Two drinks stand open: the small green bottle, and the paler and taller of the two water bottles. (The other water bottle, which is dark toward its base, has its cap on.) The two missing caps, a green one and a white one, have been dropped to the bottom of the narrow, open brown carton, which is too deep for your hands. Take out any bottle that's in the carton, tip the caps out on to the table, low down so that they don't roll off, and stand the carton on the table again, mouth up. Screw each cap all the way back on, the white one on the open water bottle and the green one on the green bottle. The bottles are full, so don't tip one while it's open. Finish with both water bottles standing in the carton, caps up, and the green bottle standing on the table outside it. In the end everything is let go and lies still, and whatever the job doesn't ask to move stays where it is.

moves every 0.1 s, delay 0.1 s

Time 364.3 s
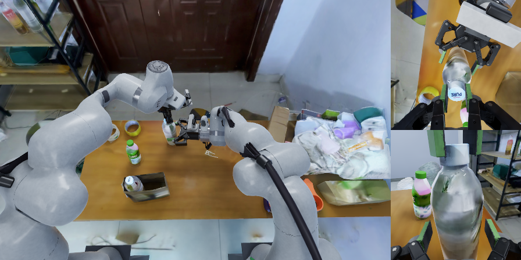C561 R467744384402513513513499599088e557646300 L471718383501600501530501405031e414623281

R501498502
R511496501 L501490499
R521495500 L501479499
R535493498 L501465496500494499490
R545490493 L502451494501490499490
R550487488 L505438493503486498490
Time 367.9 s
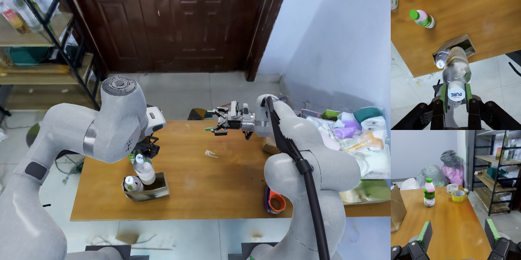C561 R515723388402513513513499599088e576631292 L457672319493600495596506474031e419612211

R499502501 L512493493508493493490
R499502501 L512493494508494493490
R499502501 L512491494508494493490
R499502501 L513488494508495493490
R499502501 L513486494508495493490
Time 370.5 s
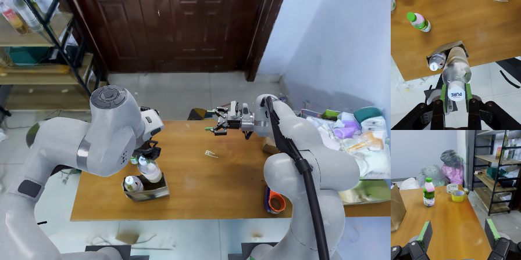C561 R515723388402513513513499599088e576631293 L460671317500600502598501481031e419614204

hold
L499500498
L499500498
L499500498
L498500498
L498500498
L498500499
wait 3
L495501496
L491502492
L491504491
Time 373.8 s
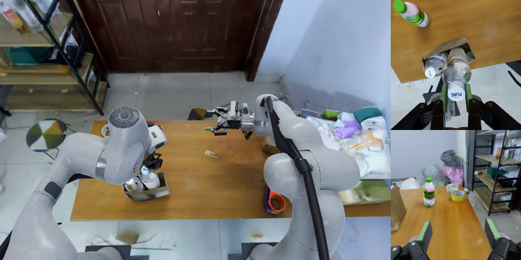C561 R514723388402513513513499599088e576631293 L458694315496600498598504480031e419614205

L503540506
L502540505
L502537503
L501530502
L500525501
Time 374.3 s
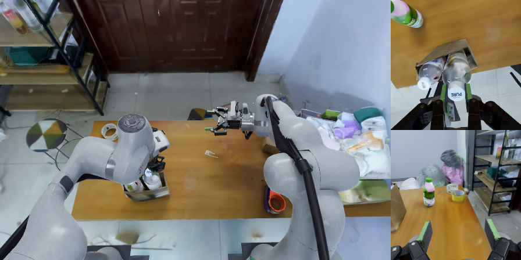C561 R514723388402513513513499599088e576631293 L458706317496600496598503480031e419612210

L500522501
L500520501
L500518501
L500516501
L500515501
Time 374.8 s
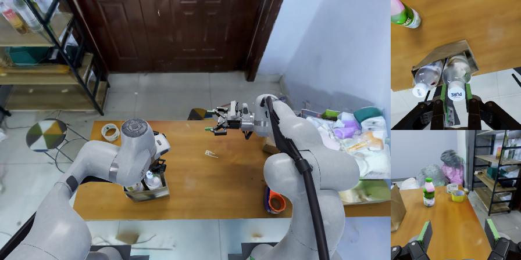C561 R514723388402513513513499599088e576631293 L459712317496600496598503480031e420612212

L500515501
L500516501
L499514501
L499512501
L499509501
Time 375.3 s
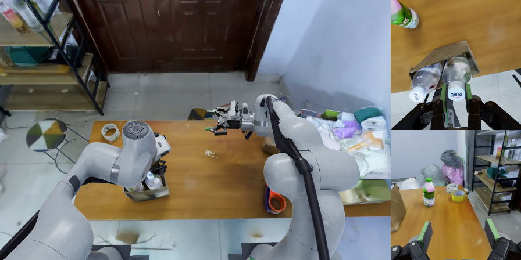C561 R514723388402513513513499599088e576631293 L459715317496600496598503480031e420611213

L500507501
L500506501
L500506501
L498506500
L497504500
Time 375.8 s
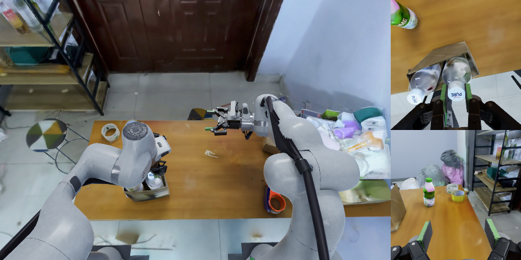C561 R514723388402513513513499599088e576631293 L459716317497600496598502480031e420611214

L497501500
hold
L499498500
L500498500
L500498500
L499498500
L499498500
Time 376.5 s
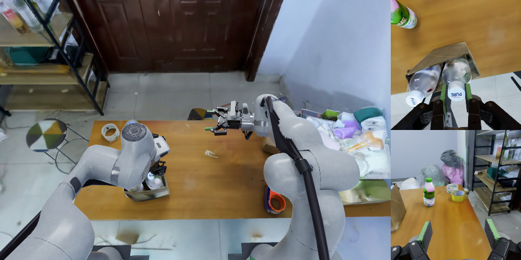C561 R514723388402513513513499599088e576631293 L459717317498600497598501481031e420611214

L499498500
L499498499
L500498499
L500498499
L499498499500500501518
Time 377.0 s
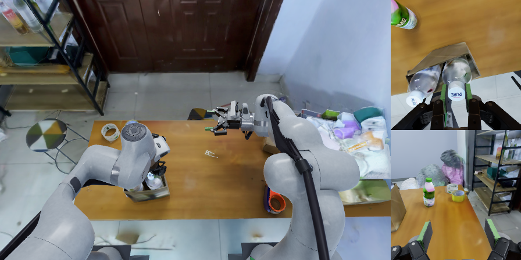C561 R514723388402513513513499599088e576631293 L459717317498600497598501480031e420611214

L499498499500500501518
L499498500500500501518
L499499499499500501508
L499501498
L499503498
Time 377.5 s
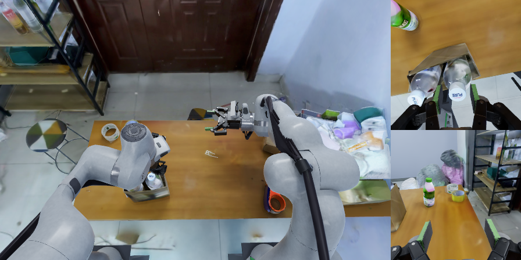C561 R514723388402513513513499599088e576631293 L459716318498600498598502480049e420612213

L499503498
L499502499
hold
hold
hold
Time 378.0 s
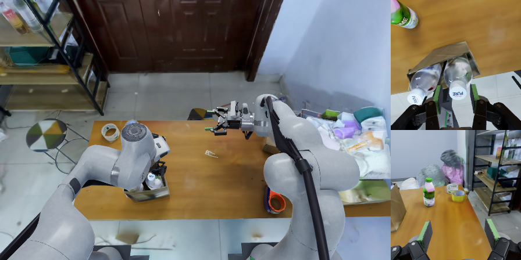C561 R514723388402513513513499599088e576631293 L458717317497600497598502481049e420612213

L501493502
L501484502
L501471503
L500461504
L498459503
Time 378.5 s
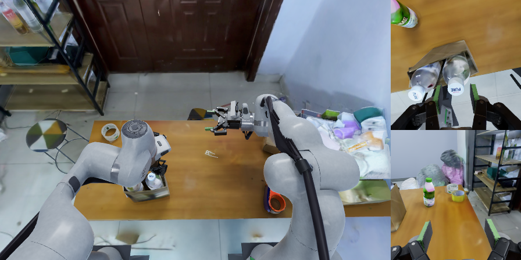C561 R514723388402513513513499599088e576631293 L460713317498600495598501480049e420612213

L495460503
L493469502
L492476501
L492486500
L492492500
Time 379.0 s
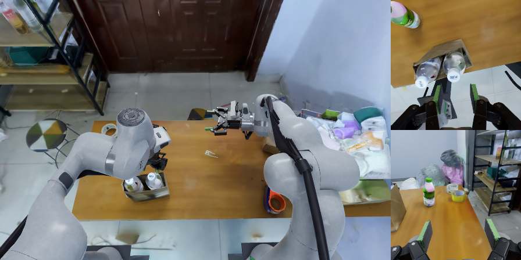C561 R514723388402513513513499599088e576631293 L461701318499600495598500480049e420612211

L492496500
L492497500
L492497500
L492497500
L493497499
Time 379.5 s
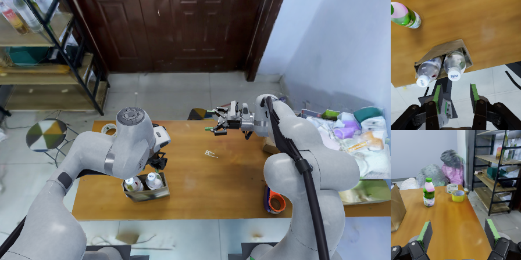C561 R514723388402513513513499599088e576631293 L461700318498600495598501480049e420612211

L495497499
L498499498
L499500498
L500502498
L501503498
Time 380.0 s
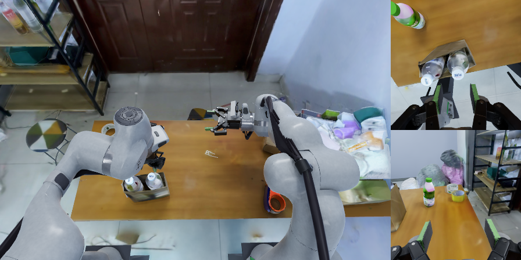C561 R514723388402513513513499599088e576631293 L459699318497600496598502480049e420612210

L501503498
L501503499
hold
hold
hold
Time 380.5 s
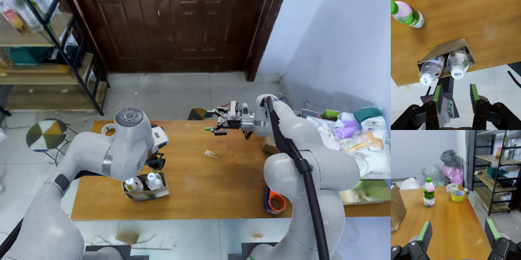C561 R514723388402513513513499599088e576631293 L459699317497600496598502480049e419612210

L501500502
L501500502
L501500502
hold
hold
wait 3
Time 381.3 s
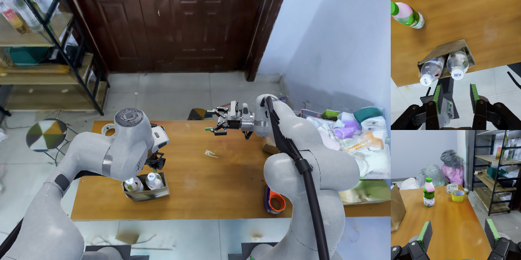C561 R514723388402513513513499599088e576631293 L459699318497600496598502480049e419612210

hold
hold
hold
hold
hold
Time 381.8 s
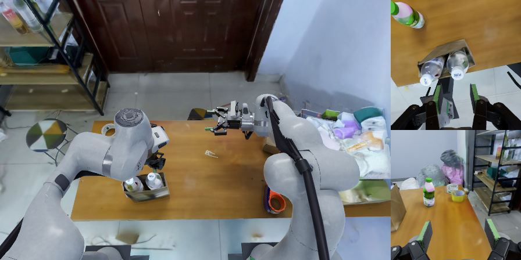C561 R514723388402513513513499599088e576631293 L459699318497600496598502480049e419612210

done
